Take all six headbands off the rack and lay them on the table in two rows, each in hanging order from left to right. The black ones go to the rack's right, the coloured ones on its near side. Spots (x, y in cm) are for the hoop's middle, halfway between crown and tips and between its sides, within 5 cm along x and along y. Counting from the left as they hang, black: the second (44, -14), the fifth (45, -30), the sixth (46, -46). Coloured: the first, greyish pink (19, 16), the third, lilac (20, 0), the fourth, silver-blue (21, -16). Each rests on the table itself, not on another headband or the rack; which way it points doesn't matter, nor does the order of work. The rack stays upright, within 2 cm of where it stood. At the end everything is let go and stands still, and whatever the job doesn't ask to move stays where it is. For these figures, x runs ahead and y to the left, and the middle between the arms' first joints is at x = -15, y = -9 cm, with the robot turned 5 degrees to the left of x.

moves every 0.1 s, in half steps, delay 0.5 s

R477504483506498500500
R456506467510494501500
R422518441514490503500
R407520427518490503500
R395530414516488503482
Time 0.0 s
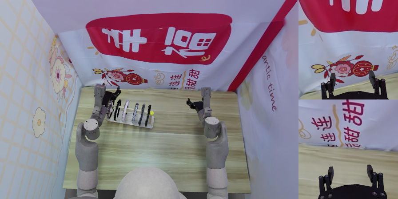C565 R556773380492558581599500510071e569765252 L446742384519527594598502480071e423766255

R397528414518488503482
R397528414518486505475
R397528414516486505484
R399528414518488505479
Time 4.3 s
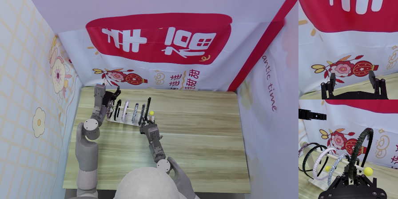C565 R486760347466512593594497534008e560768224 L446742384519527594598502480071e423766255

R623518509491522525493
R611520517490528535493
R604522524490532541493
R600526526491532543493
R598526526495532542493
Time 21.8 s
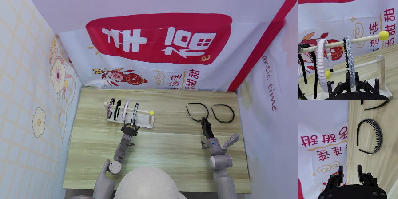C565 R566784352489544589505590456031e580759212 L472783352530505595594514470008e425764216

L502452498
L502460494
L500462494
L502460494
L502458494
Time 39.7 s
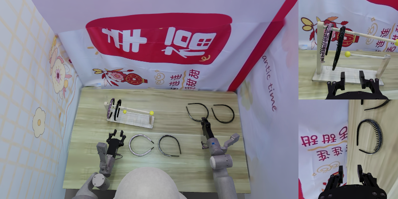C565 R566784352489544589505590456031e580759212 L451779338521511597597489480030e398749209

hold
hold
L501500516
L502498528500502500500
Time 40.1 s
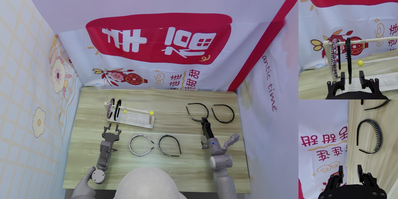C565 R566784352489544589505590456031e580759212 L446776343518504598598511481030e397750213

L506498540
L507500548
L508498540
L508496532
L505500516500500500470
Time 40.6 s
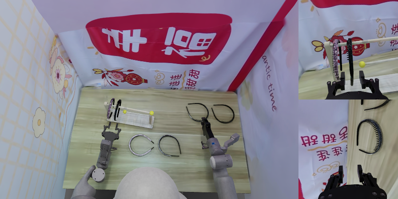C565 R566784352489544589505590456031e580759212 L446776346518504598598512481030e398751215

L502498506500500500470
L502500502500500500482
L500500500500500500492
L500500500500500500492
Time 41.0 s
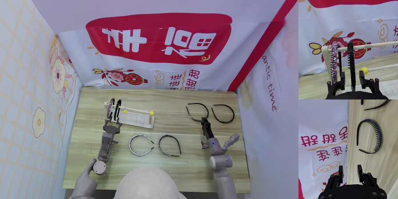C565 R566784352489544589505590456031e580759212 L447776353519504598597512481030e399754220

L500500500500500500492
L504478504
L506456508
L507428514
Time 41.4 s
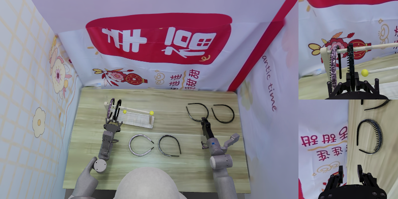C565 R566784352489544589505590456031e580759212 L448776355519504598597512481009e400755222

L509414515
L509418513
L507432512
L502464508
L498486504
hold
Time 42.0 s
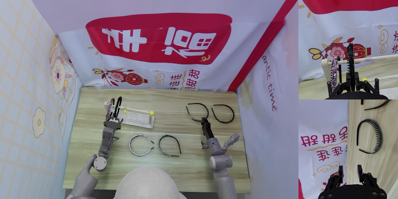C565 R566784352489544589505590456031e580759212 L450764357519505598597512481009e399755223

hold
hold
hold
L528498494
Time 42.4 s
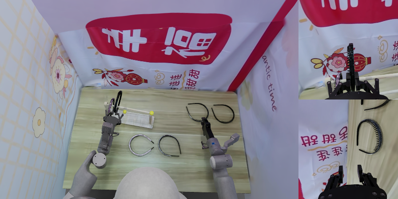C565 R566784352489544589505590456031e580759212 L451756358519504598597512481009e399756225

L558498491
L599498482
L623498479
L635496478
L633496478
L633498476
L635498476
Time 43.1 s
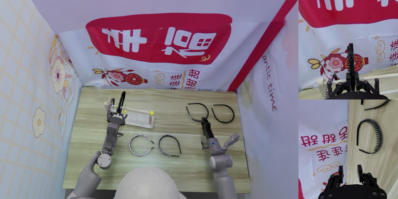C565 R566784352489544589505590456031e580759212 L461756357518504598597513482009e404759227

L627502486498506508492
L620506495499508520492
L585516511500512536492
L557524521501518548492
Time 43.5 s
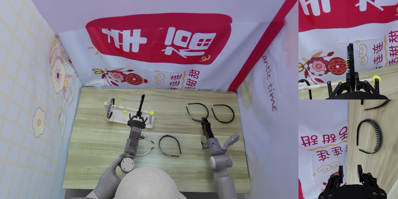C565 R566784352489544589505590456031e580759212 L484756353518504598598513482009e418766231

L532528530503518552492
L526532531505518550492
L520534533505520550492
L516538533505522552492
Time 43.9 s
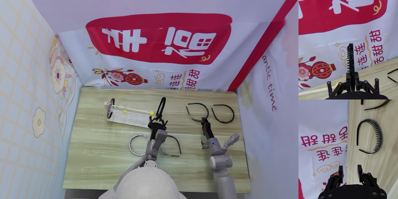C565 R566784352489544589505590456031e580759212 L510759351523509597593527476009e432769241

L512538533509522552492
L512542531509522550492
L510546531509524550492
L508548534511524549492
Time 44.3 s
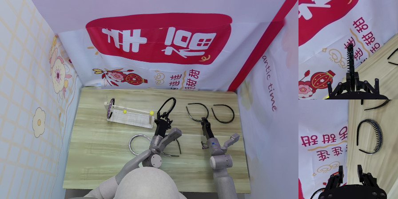C565 R566784352489544589505590456031e580759212 L516767357531517593572560465009e428767256

L508552534513526549492
L512556531511526547492
L510566531513526545492
L512570531513528543492
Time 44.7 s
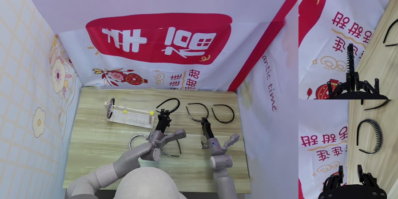C565 R566784352489544589505590456031e580759212 L519775362538525589543580459009e423761269

L509570521508520532492
L509560513507512520492
L508548502503506510492
L504532500
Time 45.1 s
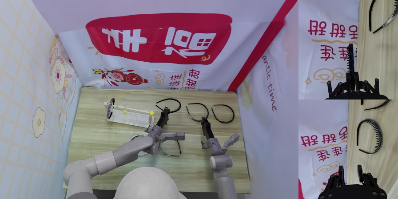C565 R566784352489544589505590456031e580759212 L521787369545533583505592462009e420753283

L504518498500500500523
L504510494500500500523
L504502496500502500518
L502502496500502500505
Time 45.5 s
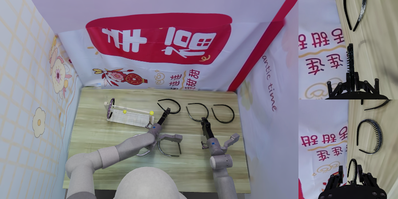C565 R566784352489544589505590456031e580759212 L522802373548537580481593468009e424749288

hold
hold
hold
L495506488486500507500
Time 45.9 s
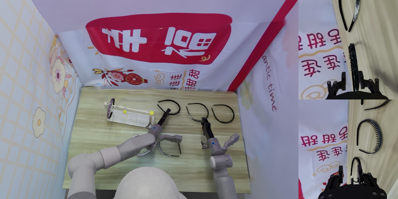C565 R566784352489544589505590456031e580759212 L523804373548537580481593468028e425750288

L491512481475500516500
L485500479483500511500
L482494473492500504500
L487502481
L496502494
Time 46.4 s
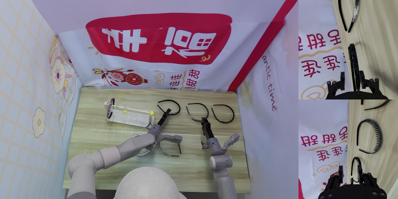C565 R566784352489544589505590456031e580759212 L523805372548540578480592466031e425749288

hold
hold
hold
hold
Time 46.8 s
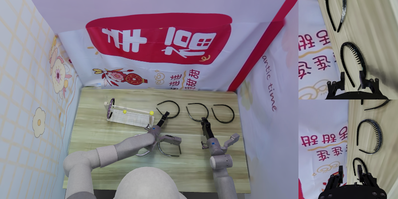C565 R566784352489544589505590456031e580759212 L520805367544551574474586456031e421747290

L491482481500496498500
L480464463500490494500
L463460446499478482500
L448460435496466472500
L438474434494464468500
L437478444496464464500
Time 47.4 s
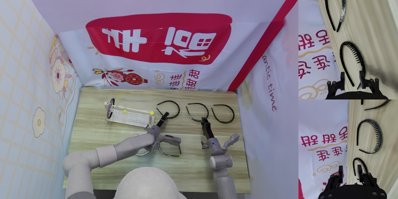C565 R566784352489544589505590456031e580759212 L519805366544551574474586456031e420747288

L429484454496462462500
L427488458496462462500
L422490467496464460500
L422490473497466458500
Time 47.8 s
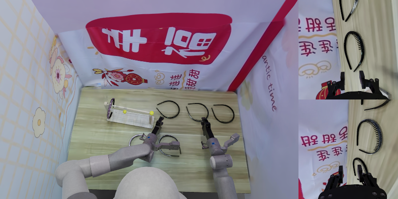C565 R566784352489544589505590456031e580759212 L509795354535544582500588452031e412753276

L417490479500466460500e497512386
L417490481500466460500e502504394
L413492487501466458500
L413490493503470456500
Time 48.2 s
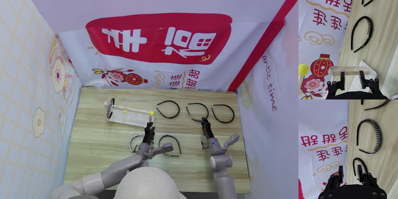C565 R566784352489544589505590456031e580759212 L494791346524537590538581456031e407760254

L412490497505472456500
L408488500507472457500
L406490504507474457500
L406490508509476457500
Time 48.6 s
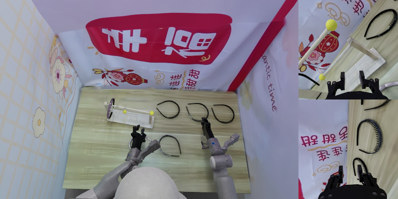C565 R566784352489544589505590456031e580759212 L477787343513530595570565470031e406761234

L405490512511478457500
L405492514512480459500
L423494513510484467500
L441496512509490475500
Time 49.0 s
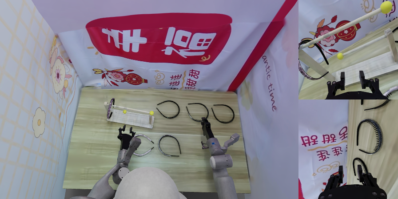C565 R566784352489544589505590456031e580759212 L459785343503522597592537489031e405758221

L468498506505494488500
L486500503
hold
hold
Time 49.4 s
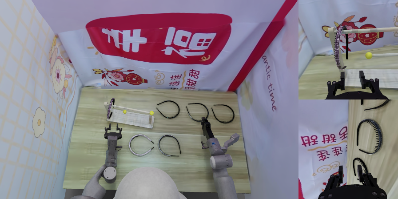C565 R566784352489544589505590456031e580759212 L442782346495514599600507504031e403756216

hold
hold
hold
hold
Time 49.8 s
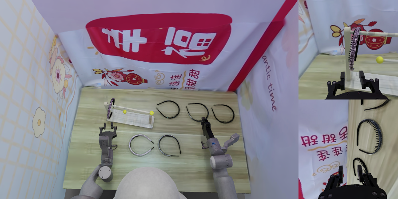C565 R566784352489544589505590456031e580759212 L438782347493512599600501507031e404756216

hold
L499500512
L500502526
L498504540
L499504548
L498502540
L500502532
L501502516500500500469
L502500506500500500469
L502502500500502500482
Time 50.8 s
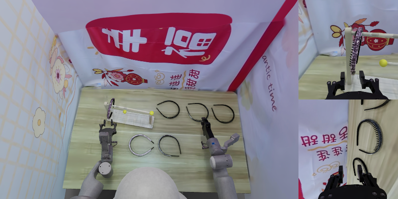C565 R566784352489544589505590456031e580759212 L437783354493512599600502507031e405758220

L502502500500502500492
L502502500498500500492
L502502500498500500492
L509472489506500500492
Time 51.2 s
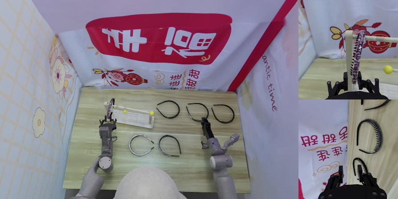C565 R566784352489544589505590456031e580759212 L437783358493512599600501507014e406760223

L517442481512500497492
L523418475516500497492
L524406470518500497492
L520418473512502497492
